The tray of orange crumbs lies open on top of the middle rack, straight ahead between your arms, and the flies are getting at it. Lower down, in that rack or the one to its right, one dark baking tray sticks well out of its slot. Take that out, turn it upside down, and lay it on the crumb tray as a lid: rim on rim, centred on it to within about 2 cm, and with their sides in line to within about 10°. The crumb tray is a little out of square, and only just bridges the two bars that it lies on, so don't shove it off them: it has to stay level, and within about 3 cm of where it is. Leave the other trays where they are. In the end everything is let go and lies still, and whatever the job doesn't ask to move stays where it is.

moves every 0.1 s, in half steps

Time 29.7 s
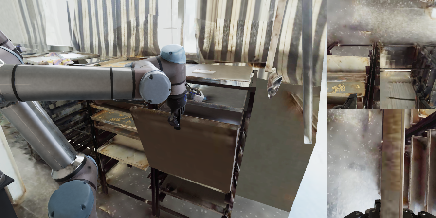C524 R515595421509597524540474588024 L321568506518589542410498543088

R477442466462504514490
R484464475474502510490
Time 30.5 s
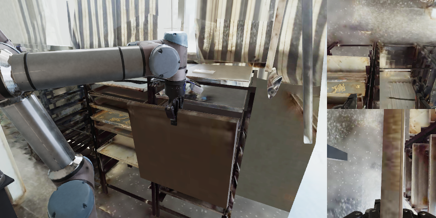C524 R512589416502600507542493590024 L321568506518589542410498543088

R497496493494500501490
R497496493495500503490
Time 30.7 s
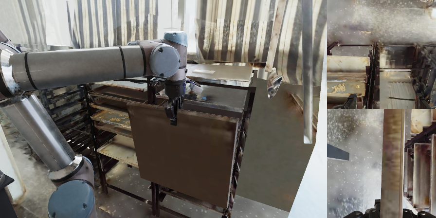C524 R512589416502600506542494590024 L321568506518589542410498543088

R497496493495502503490
R497496493493502503490
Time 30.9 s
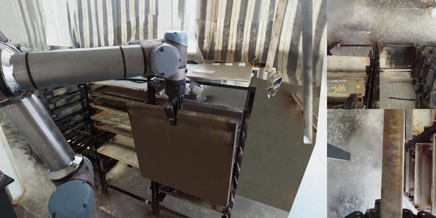C524 R511589415501600504543496590023 L321568506518589542410498543088

R497496493493502503490
R497496493493500503490
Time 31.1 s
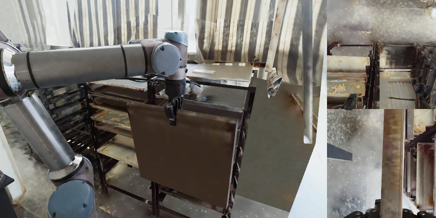C524 R511589415500600503543497590023 L321568506518589542410498543088

R497496493494500501490
R498496496
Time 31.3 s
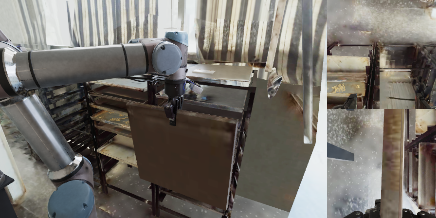C524 R511589415500600501543499590023 L321568506518589542410498543088

R499496498
R500496500
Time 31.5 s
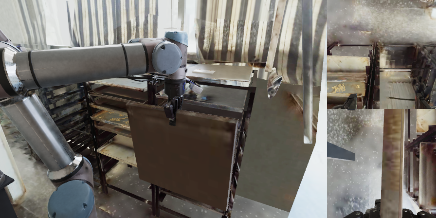C524 R511589414500600501543500590023 L321568506518589542410498543088

hold
hold
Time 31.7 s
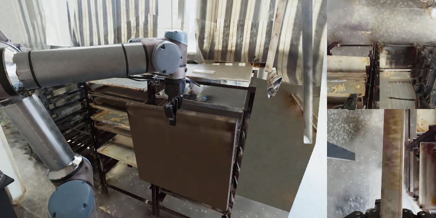C524 R511588414500600500543500590023 L321568506518589542410498543088

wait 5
R500500500501478502490
R500500500501456502490
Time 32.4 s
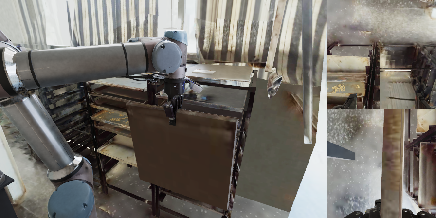C524 R511588414500600500541500591023 L321568506518589542410498543088

R500500500500418500490
R502500499500386500490
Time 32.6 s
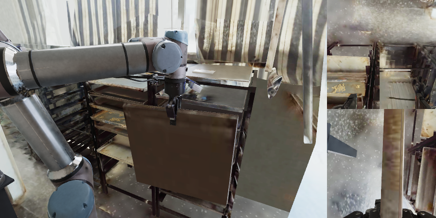C524 R511588415500600501527500596023 L321568506518589542410498543088

R502500499500356500490
R499500498500334500490
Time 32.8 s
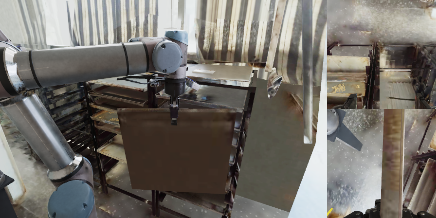C524 R511588415500600501499499600023 L321568506518589542410498543088

R499500498500320500490
R499500498500310500490
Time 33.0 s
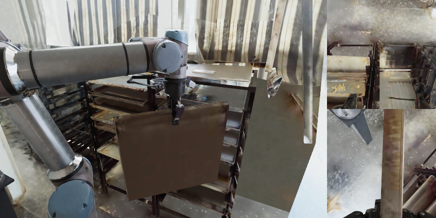C524 R511588415500600501473499596023 L321568506518589542410498543088

R500500500500304500490
R500500500500296500490
